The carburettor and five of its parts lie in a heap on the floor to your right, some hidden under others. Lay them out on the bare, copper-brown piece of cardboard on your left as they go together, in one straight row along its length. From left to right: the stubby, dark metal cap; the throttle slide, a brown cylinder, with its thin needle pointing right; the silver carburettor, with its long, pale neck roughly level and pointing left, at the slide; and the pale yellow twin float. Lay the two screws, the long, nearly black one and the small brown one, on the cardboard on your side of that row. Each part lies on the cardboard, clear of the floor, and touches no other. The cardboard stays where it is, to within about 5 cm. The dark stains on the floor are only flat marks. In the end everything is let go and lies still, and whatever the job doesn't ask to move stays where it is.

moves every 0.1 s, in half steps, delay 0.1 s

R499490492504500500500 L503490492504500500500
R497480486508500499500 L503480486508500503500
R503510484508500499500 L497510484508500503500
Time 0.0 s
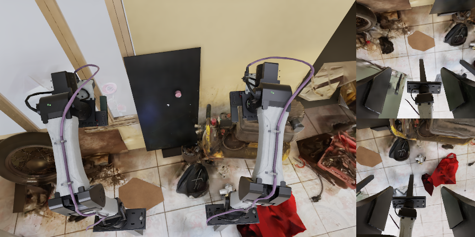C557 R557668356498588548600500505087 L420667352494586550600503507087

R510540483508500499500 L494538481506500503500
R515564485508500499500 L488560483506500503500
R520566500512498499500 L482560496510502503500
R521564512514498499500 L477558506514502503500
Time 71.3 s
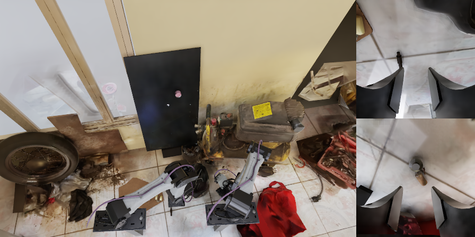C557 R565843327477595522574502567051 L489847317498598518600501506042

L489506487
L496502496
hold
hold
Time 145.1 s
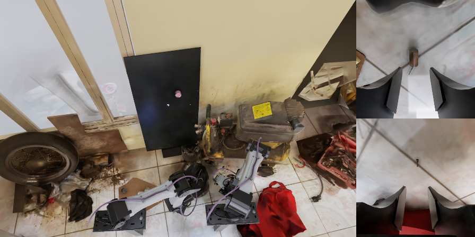C557 R571844327484598508558503582039 L492852315513595529589501454048

R502500504 L489508493
R502500504 L489508493
R502500504 L489508493
R502500504 L491506493
R502500504 L494504495
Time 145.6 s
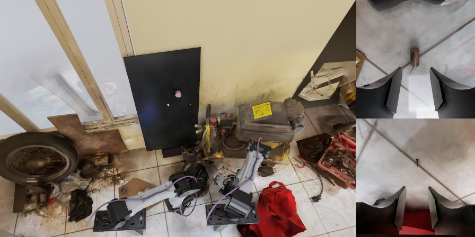C557 R571844327484598508558503582039 L491852315512595528589502454048

R502500504
R500500504
hold
hold
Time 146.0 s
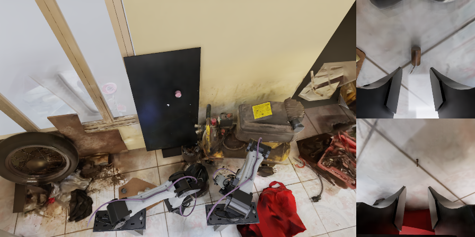C557 R571844327484598508557503582039 L491853314512595528589502455048

hold
hold
L498512500
L496522502498500502500
L496522502
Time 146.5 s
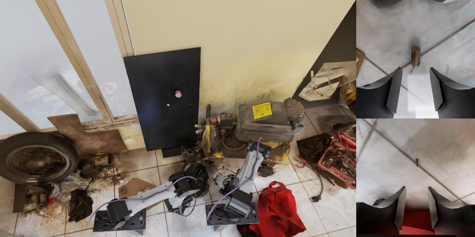C557 R572844327484598508557503582039 L491854314512595528589502455048

L494520501
L496516504
L499518506
L497514506
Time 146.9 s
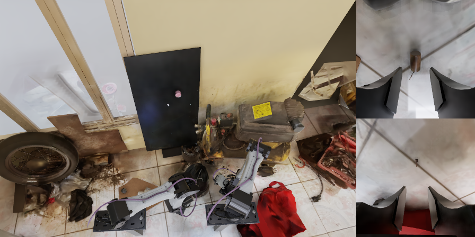C557 R572844327484598508557503582039 L491857314512595528590502455048

L499512508
L499512508
L503512508
L499508506
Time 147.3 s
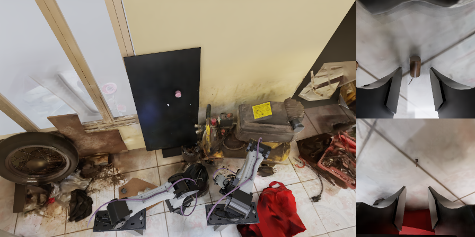C557 R572844327484598508557503582039 L492859315511595528590502456048

L496504504
L496502502
L496502502
L496502502
L496502504
L496502502
L496502502
L496502504
L496502504
L496502502
L496502502
L496502502
L496502504500502500460
L498502504500502500460
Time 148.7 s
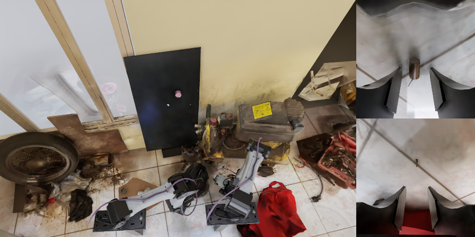C557 R572844327484598508557503582039 L493860316512595528590502456033

L513492513502502498468
L532482523505502494483
L530474523505502494483
L530466523505502494483
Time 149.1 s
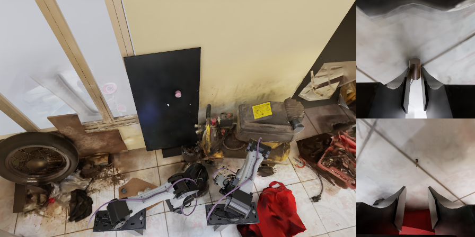C557 R572844327484598508557503582039 L493860316512595528590501456018

L528448523505502494490
L534432523505502494490
L543408530507504491490
L557392535507504487490
L545418530507502489490
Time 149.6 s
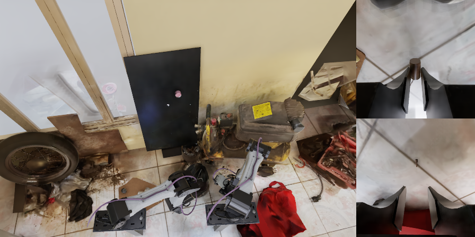C557 R572844327484598508557503582039 L491850315509596526590504456018

L538452526507502489490
L523482516505502492490
L515490511505502494490
L511492511503502494490
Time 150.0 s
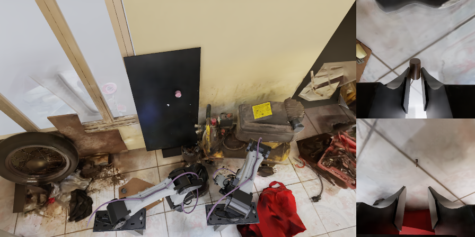C557 R572844327484598508557503582039 L492846316510596527590503456018

L507496509
L503498506502502496490
L500500504
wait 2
L506496505
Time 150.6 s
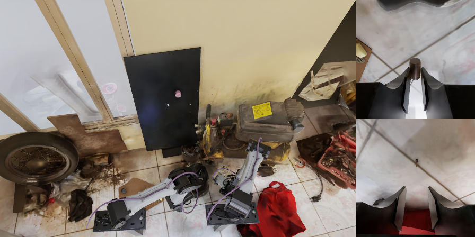C557 R572844327484598508557503582039 L491847316509596527590503456018

L507496507
L506496505
L506496505
L504498502
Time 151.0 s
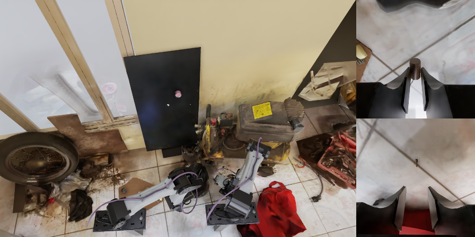C557 R572844327484598508557503582039 L492847316511595528590502456018

L504498502
hold
hold
hold
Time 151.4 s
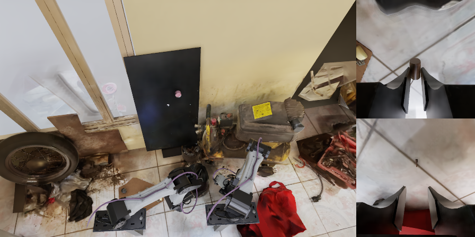C557 R572844327484598508557503582039 L492846316512595528589502455018

hold
L519490508500500496490
L537480517503500494490
L520456522503484494490
L504434526503468494490
L485422531503454492490
L480426538505446492490
L474442544507444491490
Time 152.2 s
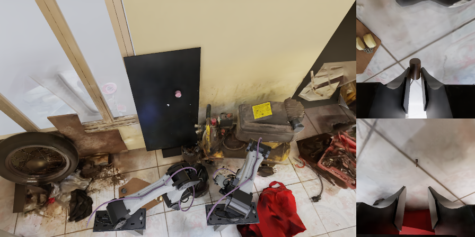C557 R572844327484598508557503582039 L486838317506596527595502470018

L466452547509442493490
L454468546509444493490
L446478545509446495490
L466486539509458495490
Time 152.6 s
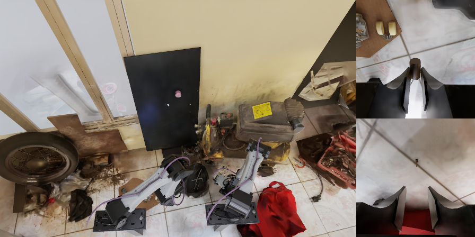C557 R572844327484598508557503582039 L475834320498596527600503497018

L461492537508460497490
L451496532508460499490
L450498524506464501490
L432502516504460502490
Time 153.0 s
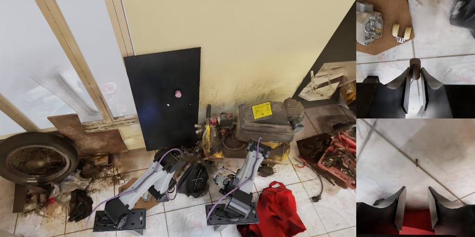C557 R572844327484598508557503582039 L467833325494596529599501517018

L425506507502460504490
L436506502500466504490
L429504506500462504490
L428502516502460504490
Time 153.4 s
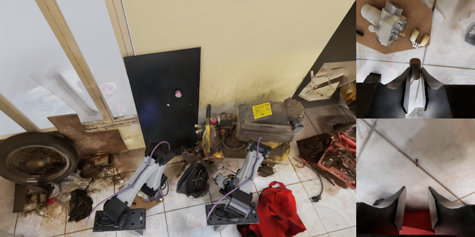C557 R572844327484598508557503582039 L458833326489596526594502534018

L416502520502452502490
L408502518500448504490
L408502514500450504490
L413502512498452504490
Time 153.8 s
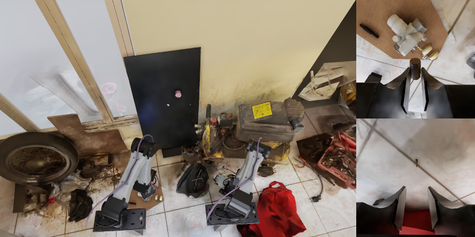C557 R572844327484598508557502582039 L444833331482596523580501560018

L415502512498454504490
L414502516498454504490
L417504525500456504490
L417504527498454504490
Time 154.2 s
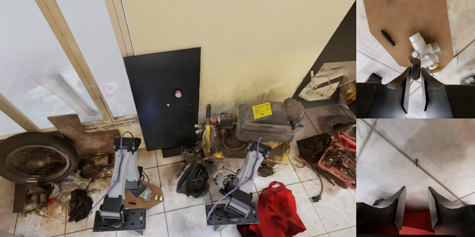C557 R572844327484598508557502582039 L432833333477595519564500577018

L426510523496454504490
L432516520494452501490
L442528517494450501490
L451542508494448501490
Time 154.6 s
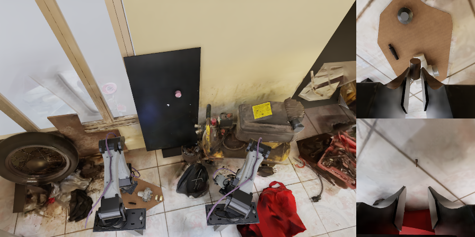C557 R572844328484598508557502582039 L419836339472595514541498591018

L469562489490446501490
L482574472486448499490
L493560461484458499490
L497550464486466501490
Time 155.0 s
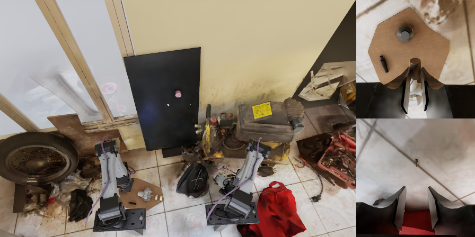C557 R572844328484598508557502582039 L414846341471595508519497598018

L496542474488474501490
L496544478490478501490
L496538478490482501490
L496528476490484503490
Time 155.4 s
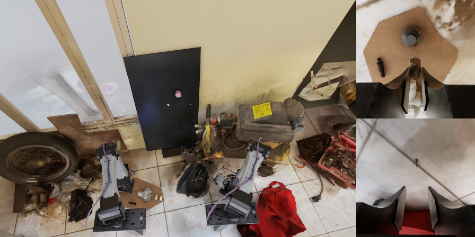C557 R572844328484598508557502582039 L414852340471596505510498599018

L496524474490488503490
L496522476490490503490
L498524478490492503490
L498524478490492501490
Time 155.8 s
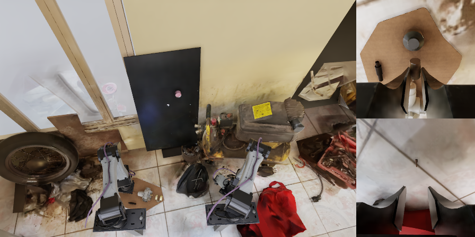C557 R572844328484598508557502582039 L414855340470595504508498600018

L498524478490494501490
L498518478490494501490
L500512478490494501490
L500508478490494501490
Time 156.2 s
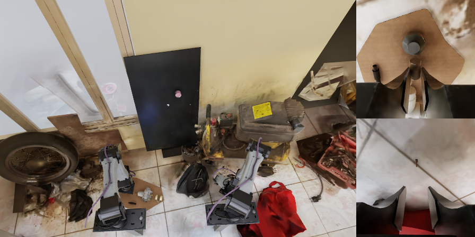C557 R572844328484598508557502582039 L414857340470595504507498600018

L500506480490494501490
L500506480490494501490
L500506480490494501490
L500506482492496503490
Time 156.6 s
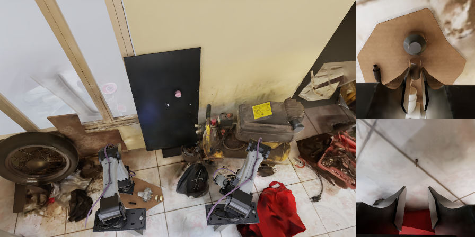C557 R572844328484598508557502582039 L414857339470596502506500600018

L499504484494498501490
L501502488
L500500496
hold
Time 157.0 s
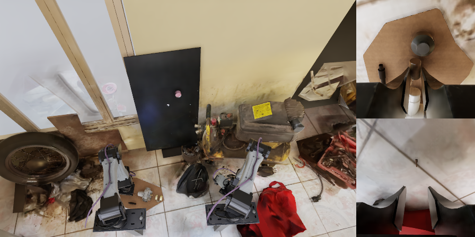C557 R572844328484598508557502582039 L414858337470595499505503600018

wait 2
L497494514502500502514
L494490526506500503506
L491486533508500503521
L490482543510500503514
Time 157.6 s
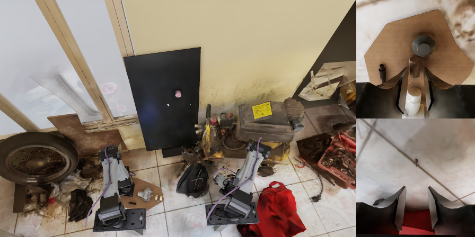C557 R572844328484598508557502582039 L414858337469595498504503600029

L490468541508502503520
L490452541508502503510
L486428543510516503509
L482410543510530505500
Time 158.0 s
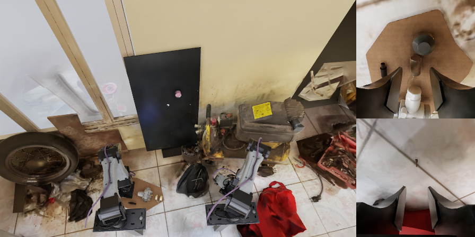C557 R572844328484598508557502582039 L414856336469595498505504600049

L478402546513544507506
L473402552515552507505
L471402556519556508507
L471404558519560508500
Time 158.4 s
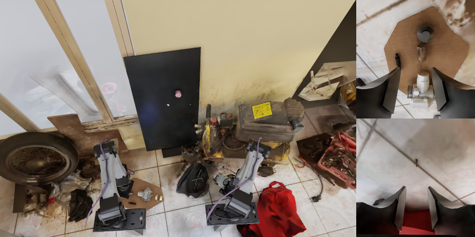C557 R572844328484598508557502582039 L413843334468595500521507597056

L473404558520562506506
L474402560522562504500
L474402560522562504506
L475400558522564504500
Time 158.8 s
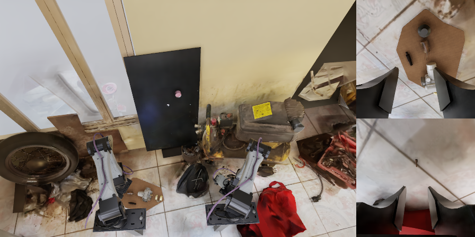C557 R572844328484598508557502582039 L409828333468594509548508588063

L475402556522566504506
L475400554522566504500
L475400552522566504507
L475400552524566504505
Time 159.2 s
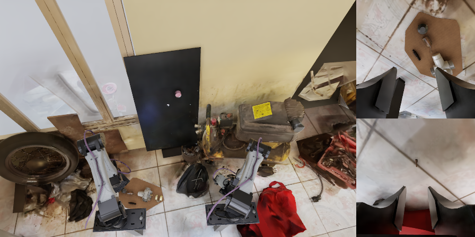C557 R572844328484598508557502582039 L406815333472594518569507572070

L475400550524566504507
L476400546524568504500
R496530504500496498500 L478404544522566504506
R491558505500494498500 L482410539520564504500
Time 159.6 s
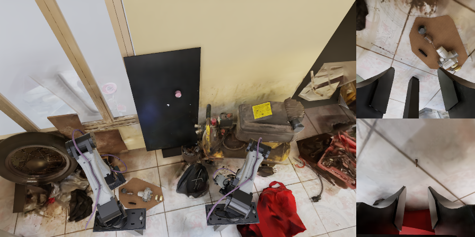C557 R572844328484598509557502582039 L402802335477593529585505553077

R488564499498494500500 L491430531514554501500
R484542482494494501500 L496428522512556499500
R484516474492496503500 L497424516510558497500
R488506477492498503500 L499436516512548497500
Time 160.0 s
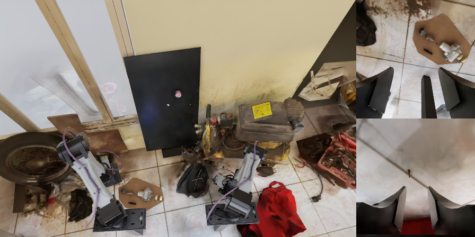C557 R572852331485598511556499583039 L400792335483593534594505533079

R488506477492498503500 L498438522514544499508
R486506477492498503500 L504446518512542497508
R486506477492498503500 L505446514510540497505
R486506477492498503500 L500446520514536499500
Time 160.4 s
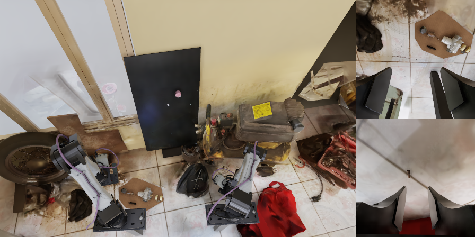C557 R572852331485598511556499583039 L399785335489592537598505518086

R490504479494498501500 L502456520514530499500
R493502487 L511474515511524495500
R498500496 L515486511509516493500
L515492511509514493500
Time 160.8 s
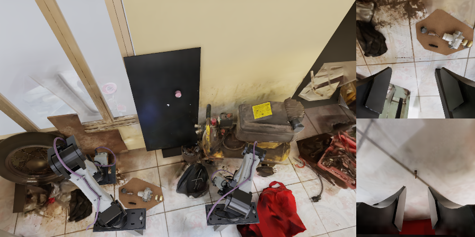C557 R570853329484598508555502583039 L399783335492592538599504510086

L513494513511510495500
L513496513511510495500
L513498511509508493500
L513498511509508493500
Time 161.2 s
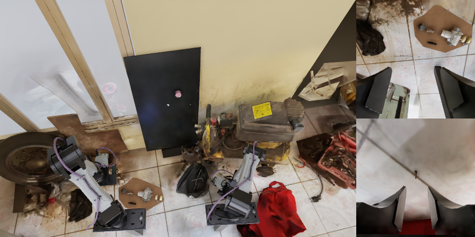C557 R570853329484598508555502584039 L400783334493593537600504509086

L511498513511508493500
L511496515511508495500
L509496517511508495500
L509496517511510495500
L511496517511510495500
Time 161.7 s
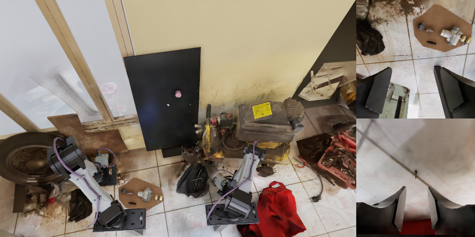C557 R570853329484598508555502584039 L400783334494593537600503508086

L509496515511508495500
L505496511508504497500
L501496508
L499498506
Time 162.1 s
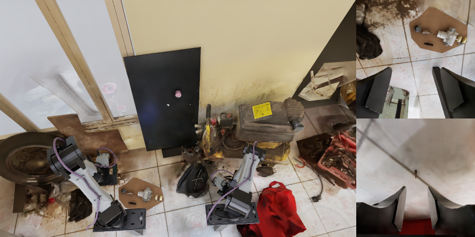C557 R571853329484598508555502584039 L402783335498592539600499505086

L495498508
L495498506
L496498504
L496498502
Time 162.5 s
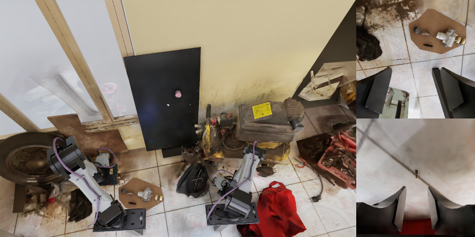C557 R570853328484598508555502584039 L401783336498591541600500505086

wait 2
R496512500500502500500
R492520497500504500500
R490522497
R495526506
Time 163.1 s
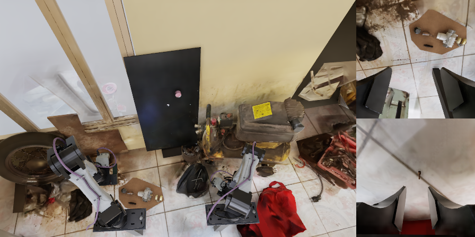C557 R568854326483598506555505583039 L401783336498591541600500505086

R505524516504504498500
R508524525504504498500
R506520521
R503518516
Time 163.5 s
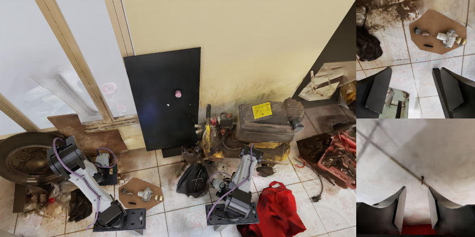C557 R569857327484598508555503583039 L401783336498591541600500505086

R501520510
R499520506500504500500
R500514504
R498508502
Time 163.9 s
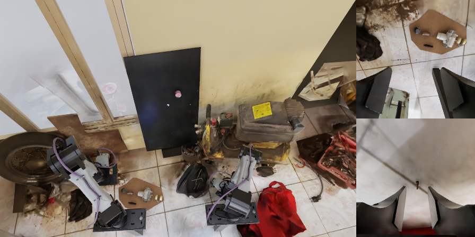C557 R569859328484598508556502583039 L401783336498591541600500505086

R501506506
R501506506
R503506506
R502504504
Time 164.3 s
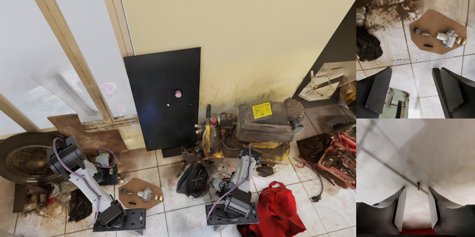C557 R569860329484598509556501583039 L401783336498591541600500505086

hold
R498502496
R498502496
hold
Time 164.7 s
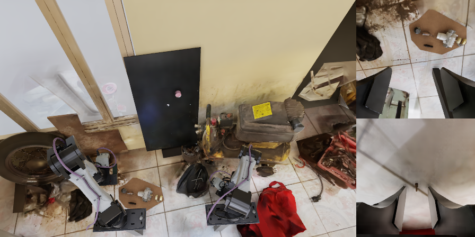C557 R569860329484598508557502582039 L401783336498591541600500505086

hold
hold
R500500498500500500462
R500500500500500500462
R505492514502500500480
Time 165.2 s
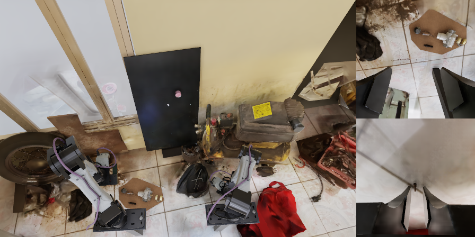C557 R569860330485598509557501582004 L401783336498591541600500505086

R513486535506500499500
R513478533506500499500
R513470531506500499500
R513452533506500499497
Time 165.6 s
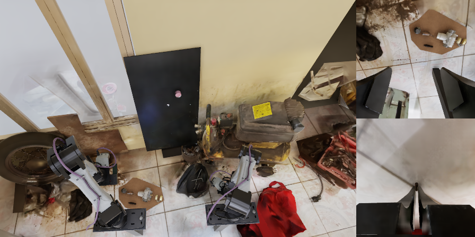C557 R569860329485598508557502582004 L401783336498591541600500505086

R513436535508500499497
R516416544510500497497
R520402550512500495497
R516428544512500495497
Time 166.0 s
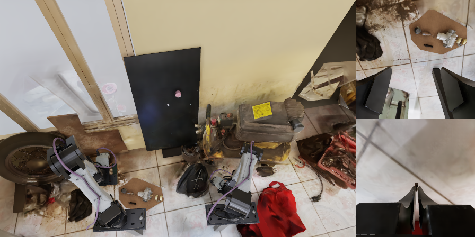C557 R569850328484598505557505582004 L401783336498591541600500505086

R515460535512500495497
R512486527510500497497
R507492517508500497497
R505494512508500499497
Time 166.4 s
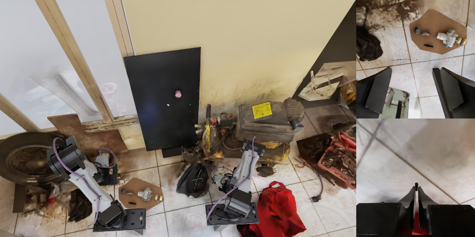C557 R569847329484598506557504582004 L401783336498591541600500505086

R501496506506500499497
R500498502
R498498500
hold
R501496506506500499497
R503494510506500499497
R505494512508500499497
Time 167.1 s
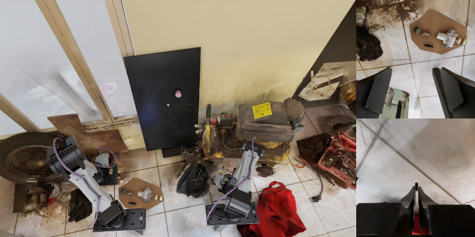C557 R568847328483598505557505582004 L401783336498591541600500505086

R505496511506500499497
R505496511506500499497
R505498512
R503498510
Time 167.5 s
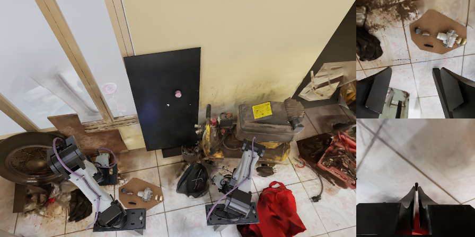C557 R569847328484598507557503582004 L401783336498591541600500505086

R501498506
R500498504
R500498504
R500498504
R500498504
R500498504
R500498504
R500498504
R502498504
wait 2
R508492521504498498497
